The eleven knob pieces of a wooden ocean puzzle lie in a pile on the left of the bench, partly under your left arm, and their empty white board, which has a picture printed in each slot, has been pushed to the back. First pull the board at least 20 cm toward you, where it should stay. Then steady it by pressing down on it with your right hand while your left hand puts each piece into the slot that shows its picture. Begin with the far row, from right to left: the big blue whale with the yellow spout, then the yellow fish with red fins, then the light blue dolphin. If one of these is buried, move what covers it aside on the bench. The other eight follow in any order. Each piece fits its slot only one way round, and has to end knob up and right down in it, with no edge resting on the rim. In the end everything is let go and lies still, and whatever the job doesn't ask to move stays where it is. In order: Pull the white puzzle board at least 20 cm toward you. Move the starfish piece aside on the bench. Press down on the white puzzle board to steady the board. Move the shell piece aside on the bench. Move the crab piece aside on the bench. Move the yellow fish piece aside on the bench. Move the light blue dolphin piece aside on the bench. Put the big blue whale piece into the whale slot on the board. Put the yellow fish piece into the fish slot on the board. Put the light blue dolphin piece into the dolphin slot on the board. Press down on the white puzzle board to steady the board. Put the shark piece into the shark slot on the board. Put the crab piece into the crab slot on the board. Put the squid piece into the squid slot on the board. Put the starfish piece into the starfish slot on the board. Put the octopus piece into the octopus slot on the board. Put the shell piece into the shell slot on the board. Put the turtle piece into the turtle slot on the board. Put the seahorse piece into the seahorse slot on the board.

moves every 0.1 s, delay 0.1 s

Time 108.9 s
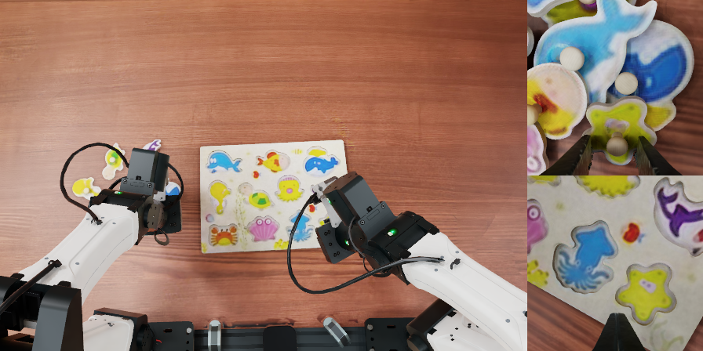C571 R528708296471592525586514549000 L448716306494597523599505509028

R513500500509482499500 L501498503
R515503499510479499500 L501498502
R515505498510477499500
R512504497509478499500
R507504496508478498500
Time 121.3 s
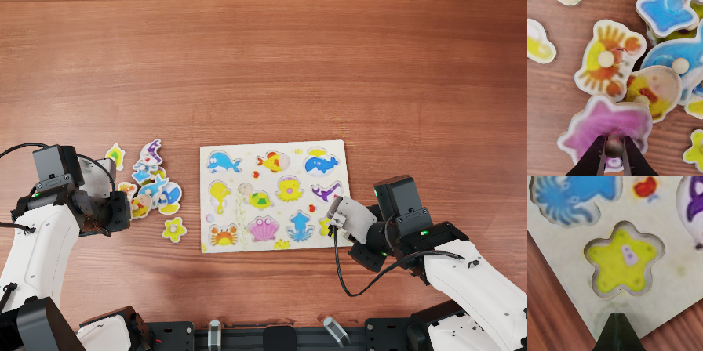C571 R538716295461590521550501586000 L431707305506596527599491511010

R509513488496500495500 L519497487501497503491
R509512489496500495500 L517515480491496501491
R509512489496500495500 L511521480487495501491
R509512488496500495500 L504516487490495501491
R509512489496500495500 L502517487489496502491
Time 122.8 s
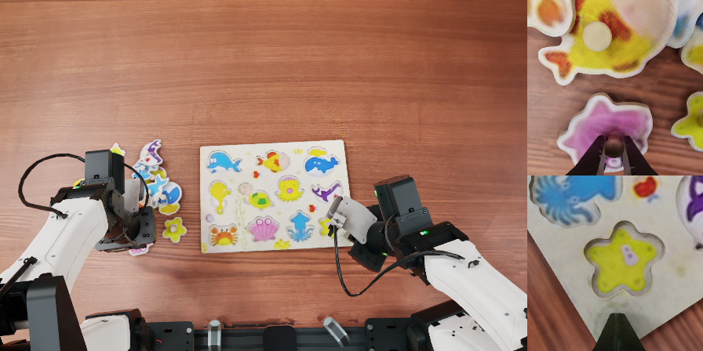C571 R538716295461590521550501586000 L439716295504600501599496513010

R509513488496500495500 L497499503
R509513488496500494500 L497497504
R509513488495500494500 L497496504
R509513488495500495500 L497496505
R509513488496501495500 L497496505
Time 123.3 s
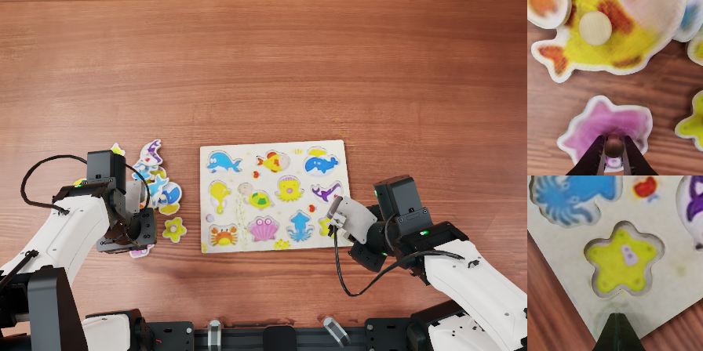C571 R538716295461590521550501586000 L440717294504600499599496514010

R509512488496500495500 L497496505502499503491
R509513488496500495500 L498497504
R509513488496500495500 L499498503
R509513488496500495500 L500498503
R509513488495500495500 L500499502
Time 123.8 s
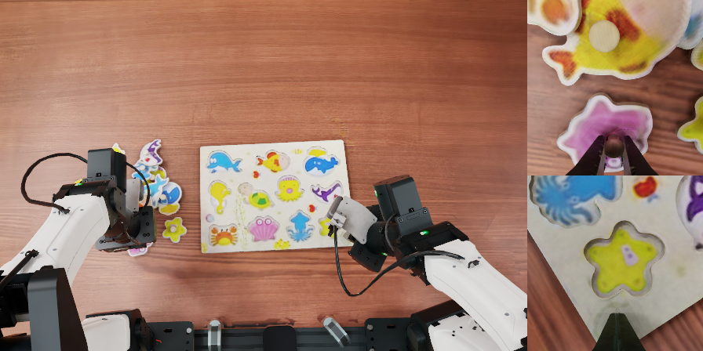C571 R538716295461590521550501586000 L439717295502600500599498515010

R509513487495500495500
R509513488496500495500
R509513488496500495500
R509513488496500495500 L500494503503500500527
R509513488496500495500 L499490507506500501527
R509513488496500494500 L499479513513500501518
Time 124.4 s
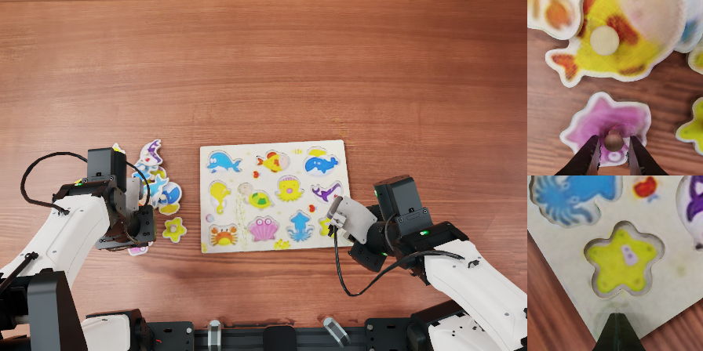C571 R538716295461590521550501586000 L439716296501600502599499515026

R509513488496500494500 L498472516517500501500
R509513488496500495500 L493473522513499500500
R509513488496501495500 L488480524506499497500
R509513488495500495500 L484489526499499495500
R509514487495500495500 L484495525496500493500
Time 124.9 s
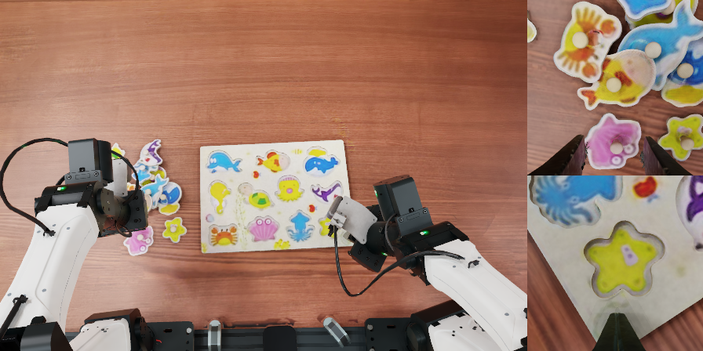C571 R538716295461590521550501586000 L435705304499598519599498517036

R509513488496500495500 L488499523496501491491
R509512488496500495500 L490500522496501490491
R509513488496500495500 L492501521496501490495
R509513488496500495500 L493502520497501489500
R509513488496500495500 L497503513498501491500
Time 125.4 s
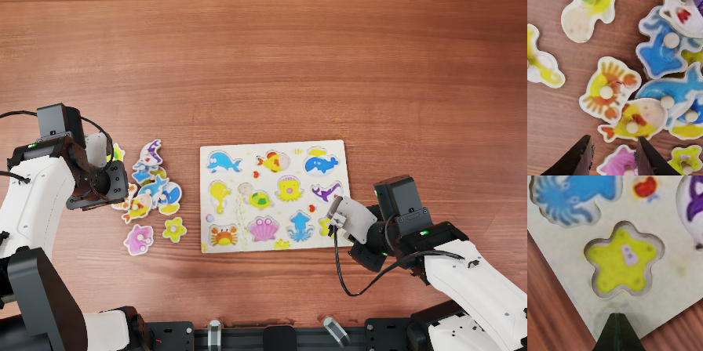C571 R538716295461590521550501586000 L429703314506599513598492521027

R509513488496500495500 L498505511498501491500
R509514487495500494500 L498507510497500490500
R509514488495500494500 L498507508497500491500
R509513488496500495500 L500509504497500491500
R509512489496500495500 L502511502497500491500
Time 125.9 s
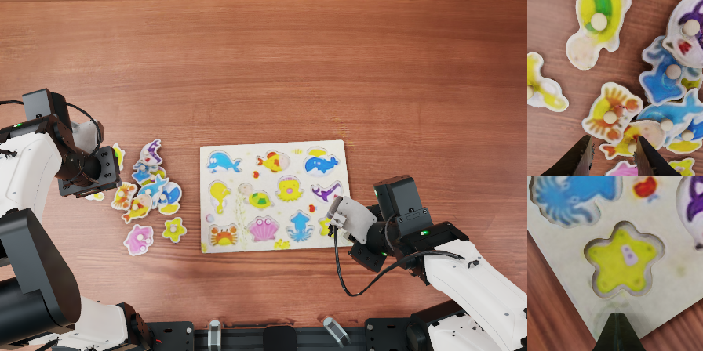C571 R538716295461590521550501586000 L426704319512599510596485523027

R509512488496500495500 L502513501496500491500
R509512488496500495500 L503510500497500492500
R509512488496500495500 L503509499497501493500
R509513488496500495500 L503510499497501494500
R509513488496500495500 L503511498497501494500
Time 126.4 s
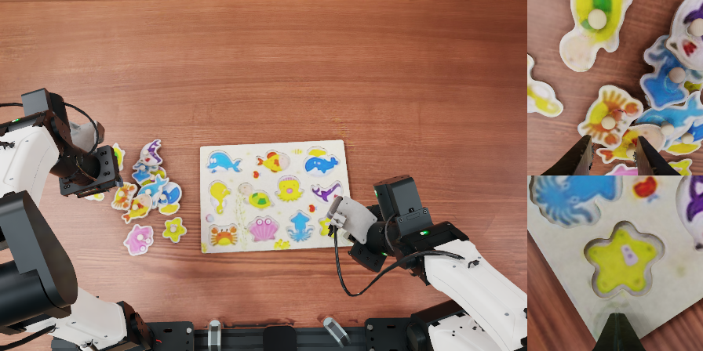C571 R538716295461590521550501586000 L427707319517598506595481524027

R509513488495500495500 L503509498498501495500
R509513488495500495500 L502506498499500496500
R509513488496500495500 L502506499499500496500
R509512488496500495500 L502505498499500496500
R509513488496500494500 L502506498499500496500
R509513488496500494500 L502506498499500496500
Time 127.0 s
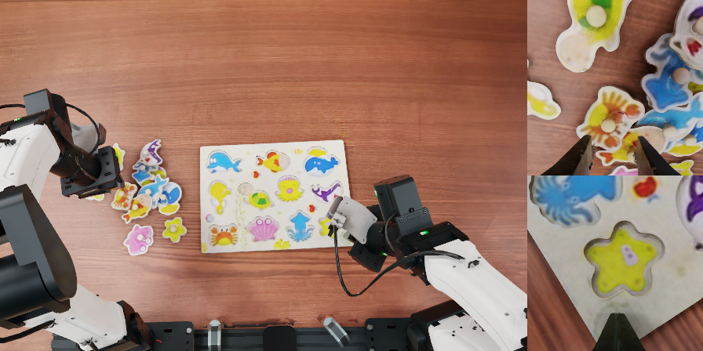C571 R538716295461590521550501586000 L427708319519598505595481524027

R509513488496500495500 L502505498499501496500
R509513488496501495500 L502503498499501497500
R509513488496500495500 L501502499
R509513487495500495500
R509514487495500495500
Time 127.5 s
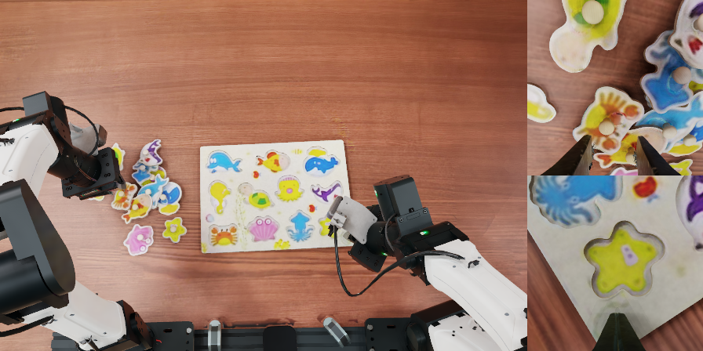C571 R538716295461590521550501586000 L427709319522597504594478524027

R509513488495500495500
R509513488496500495500
R509512488496500495500 L499502501
R509513488496500494500 L498504502499501500500
R509513488496500494500 L499509500497501499500
R509513488496500495500 L500510500497501499500
R509513488496501495500 L500509500497501499500
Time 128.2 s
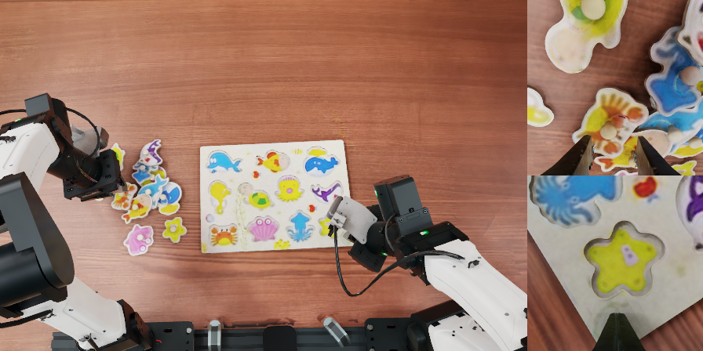C571 R538716295461590521550501586000 L427712318524597501594477524027

R509513488495500495500 L500505500
R509514487495500495500 L500504501499500500500
R509513488496500495500 L500504501498500500500
R509512488496500495500 L500506499497500499500
R509513488496500495500 L500507500
